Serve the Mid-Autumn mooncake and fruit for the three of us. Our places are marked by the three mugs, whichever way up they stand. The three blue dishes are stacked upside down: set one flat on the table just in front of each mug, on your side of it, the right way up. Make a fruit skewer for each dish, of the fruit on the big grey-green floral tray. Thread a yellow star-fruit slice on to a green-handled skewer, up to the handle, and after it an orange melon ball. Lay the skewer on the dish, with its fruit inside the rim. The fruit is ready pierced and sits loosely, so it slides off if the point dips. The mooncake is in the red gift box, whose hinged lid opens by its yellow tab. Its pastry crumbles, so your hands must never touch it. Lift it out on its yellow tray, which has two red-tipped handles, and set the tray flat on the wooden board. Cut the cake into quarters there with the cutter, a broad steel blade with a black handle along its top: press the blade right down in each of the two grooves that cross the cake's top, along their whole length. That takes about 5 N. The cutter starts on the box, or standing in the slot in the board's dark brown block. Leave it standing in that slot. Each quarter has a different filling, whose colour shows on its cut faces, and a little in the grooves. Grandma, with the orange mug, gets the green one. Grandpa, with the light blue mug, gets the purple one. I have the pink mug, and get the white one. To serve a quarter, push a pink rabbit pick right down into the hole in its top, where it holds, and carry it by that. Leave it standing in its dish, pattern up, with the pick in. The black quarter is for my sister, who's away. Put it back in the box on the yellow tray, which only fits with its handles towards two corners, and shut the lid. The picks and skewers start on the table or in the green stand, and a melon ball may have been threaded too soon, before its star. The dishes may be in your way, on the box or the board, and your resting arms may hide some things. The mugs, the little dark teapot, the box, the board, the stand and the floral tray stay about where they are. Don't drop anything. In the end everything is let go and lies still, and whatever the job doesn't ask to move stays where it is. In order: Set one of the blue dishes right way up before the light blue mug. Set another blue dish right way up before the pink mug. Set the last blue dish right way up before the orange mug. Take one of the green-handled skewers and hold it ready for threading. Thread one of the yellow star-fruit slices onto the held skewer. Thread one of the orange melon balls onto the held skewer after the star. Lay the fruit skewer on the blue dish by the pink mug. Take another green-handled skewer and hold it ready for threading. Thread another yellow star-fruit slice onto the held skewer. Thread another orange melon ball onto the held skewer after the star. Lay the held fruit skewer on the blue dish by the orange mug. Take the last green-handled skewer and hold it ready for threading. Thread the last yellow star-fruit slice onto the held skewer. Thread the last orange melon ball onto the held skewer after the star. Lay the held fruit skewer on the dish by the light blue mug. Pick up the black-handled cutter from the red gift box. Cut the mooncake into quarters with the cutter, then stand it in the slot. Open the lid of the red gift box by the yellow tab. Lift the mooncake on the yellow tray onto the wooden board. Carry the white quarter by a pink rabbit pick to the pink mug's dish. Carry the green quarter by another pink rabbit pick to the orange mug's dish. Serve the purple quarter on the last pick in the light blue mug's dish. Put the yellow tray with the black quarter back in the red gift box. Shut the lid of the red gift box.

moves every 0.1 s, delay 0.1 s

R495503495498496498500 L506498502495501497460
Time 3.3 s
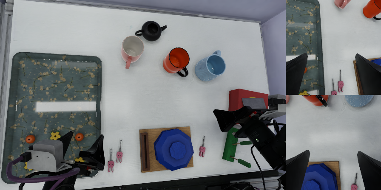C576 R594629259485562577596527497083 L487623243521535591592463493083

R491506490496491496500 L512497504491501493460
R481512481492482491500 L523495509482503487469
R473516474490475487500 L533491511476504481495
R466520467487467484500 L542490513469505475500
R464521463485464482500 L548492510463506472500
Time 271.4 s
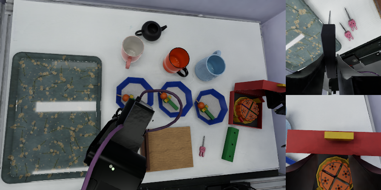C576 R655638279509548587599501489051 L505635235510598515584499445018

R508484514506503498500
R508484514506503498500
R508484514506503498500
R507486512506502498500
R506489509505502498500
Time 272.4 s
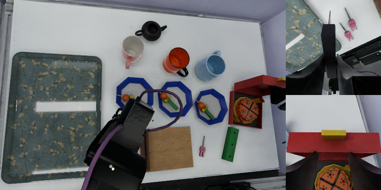C576 R657634283513542590599500486051 L505635235510598515584499445018

hold
R499502499
hold
R499502499
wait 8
R498497490
R496492481498500500500
R494493471492493495500
R492497463484487491500
R490509462475479486500
R490518465468474484500
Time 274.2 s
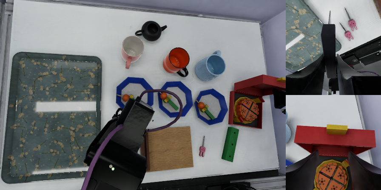C576 R655629277509546588599490495051 L505635235510598515584499445018

R487529463463471483500
R484540460459469485500
R476555454454469489500
R469562449451469493500
R463564447452473498500
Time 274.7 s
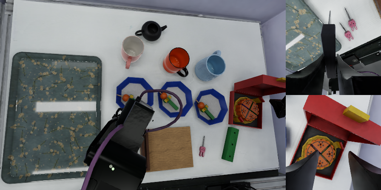C576 R651637270496575566590474534051 L505635235510598515584499445018

R464564445453477501500
R470554449460484503500
R476542454466488503500
R486524465477494503500
R493511473485497502500
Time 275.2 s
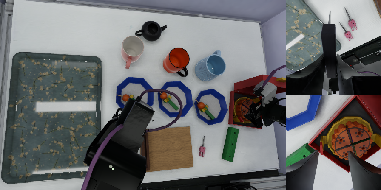C576 R640656259486595528579494561051 L505635235510598515584499445018

R497504479490499501500
R498502482491500501500
R498502482492500501500
R498502483492500502500
R498503484492500502500
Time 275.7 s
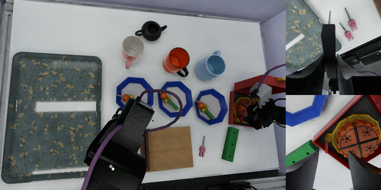C576 R640656257486596525579496561051 L505635235510598515584499445018

R498502487494500501500
R499502491496500501500
R500502494
R500502497
hold
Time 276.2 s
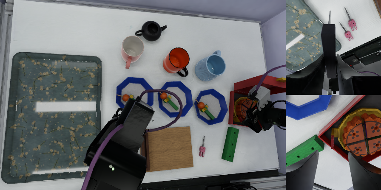C576 R639656254485597520579500562051 L505635235510598515584499445018

hold
hold
R500506500500501500471
R499511501500502500471
R499514501500502500480
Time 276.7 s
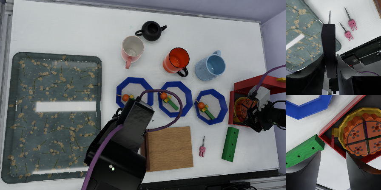C576 R639657254485597520579500562024 L505635235510598515584499445018

R500516502
R500515503501503500500
R500514503501503500500
R500513503501503500500
R500512504501503500500
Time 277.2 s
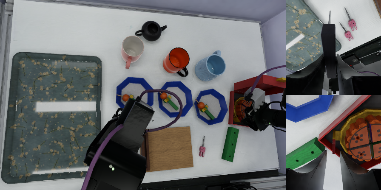C576 R639662253484597519579501561023 L505635235510598515584499445018

R500512503501503500500
R500512503501503500500
R500513502
R500513502
R500511502
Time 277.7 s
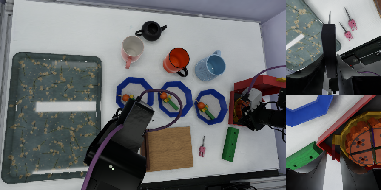C576 R639666253484597519579501561023 L505635235510598515584499445018

R500507503
R500504503
R500503502
R500503501
R500503501
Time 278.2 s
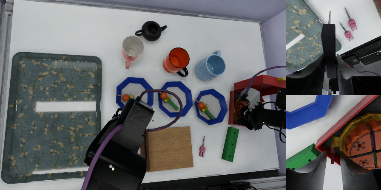C576 R639667254485597520580500561023 L505635235510598515584499445018

R500503501
R500502500
hold
hold
hold
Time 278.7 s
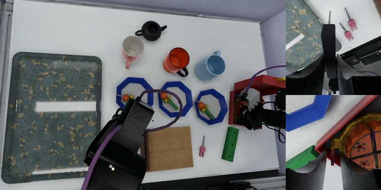C576 R639667254485597520581500559023 L505635235510598515584499445018

hold
R500500500500499500477
R500500500500499500477
R500500500500500500486
hold
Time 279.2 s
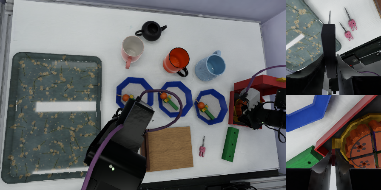C576 R639667254485597521581500559005 L505635235510598515584499445018

hold
R500500499500500500496
R500500499
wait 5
R500496499
R499492499
R499488499
R500484499
R500479500
R500475501
R500472503
R500469506504499499496
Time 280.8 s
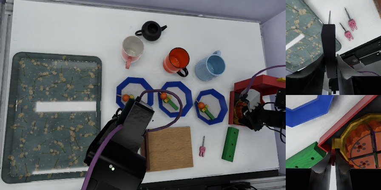C576 R639666252484597516581503559005 L505635235510598515584499445018

R499466507505498499495
R498464506505497499496
R494462503506494499496
R490461500506492499496
R485460495505488499495
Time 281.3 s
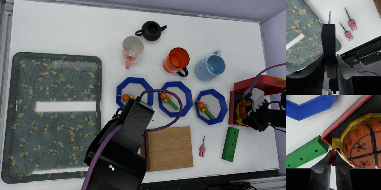C576 R638660251484598515579504561005 L505635235510598515584499445018

R483459493505486499496
R476460487505480499496
R471462481505476500496
R463468473505471501495
R458475467504468502496
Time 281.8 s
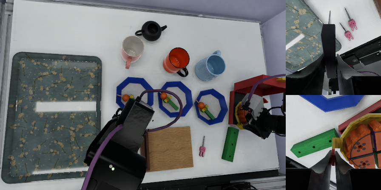C576 R629650245482598512564502577005 L505635235510598515584499445018

R455483461503467502496
R454489458501466503495
R454491459501466503496
R455491461501467503496
R454492462501467504496
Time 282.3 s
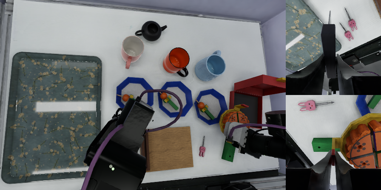C576 R611647229478598503526503596005 L505635235510598515584499445018

R453493463501468504496
R451496466501468504496
R449499469501468504495
R447503475501469504496
R444506481502471505496
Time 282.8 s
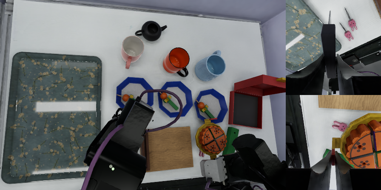C576 R593648214479598492482504598005 L505635235510598515584499445018

R441510488502472505496
R439513491502472505496
R449517496503478506495
R458519501503483508496
R471517506504491509495
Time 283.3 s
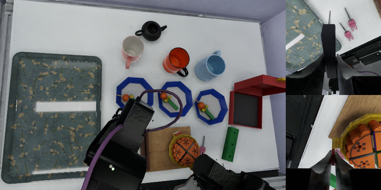C576 R577656207484598485451505587005 L505635235510598515584499445018

R481519505503495507495
R486516504502496506496
R486512504502497506496
R486509505502497506495
R486507504501497505496
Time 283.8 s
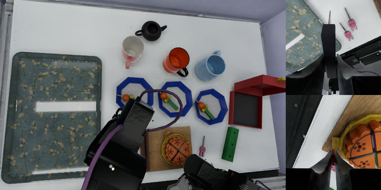C576 R575664208483597486449503586005 L505635235510598515584499445018

R487504504501497505495
R489501503501497504495
R491501501500498503496
R492500500500498503496
R493500500500498503496
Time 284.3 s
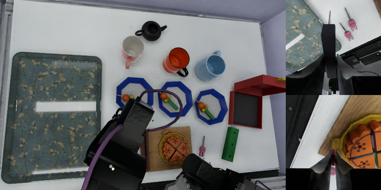C576 R574665209481597487449501586005 L505635235510598515584499445018

R493500500500498502496
R494499500499498502496
R495499500
R496499499
R496499499
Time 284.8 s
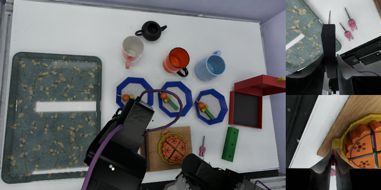C576 R573665209480597488448500585005 L505635235510598515584499445018

R496499499
R497499499
R498499499
hold
hold
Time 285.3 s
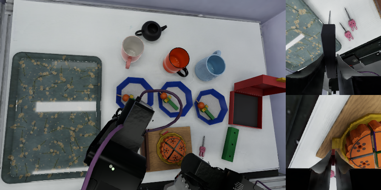C576 R572665209479597486447500585005 L505635235510598515584499445018

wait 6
R500499500500500500520
R500499500500500500520
R501499500501500500517
R503500502
R503500502
R503500502
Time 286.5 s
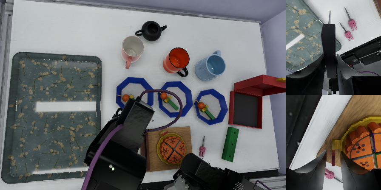C576 R571665208478596485447501585023 L505635235510598515584499445018

R503500502
R503500502
R503500502
R503496502
R503493501
R502486501
R500479501
R498468501499506499500
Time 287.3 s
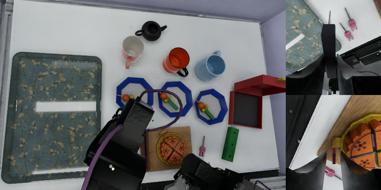C576 R572663208479597486447501585023 L505635235510598515584499445018

R499461499498511496500
R502462496494523491500 L502500499500502500490
R505468492490534485500 L505500499500504500490
R510477490486543480500 L507500499500505501490
R512482489484547477500 L508500498500507501490
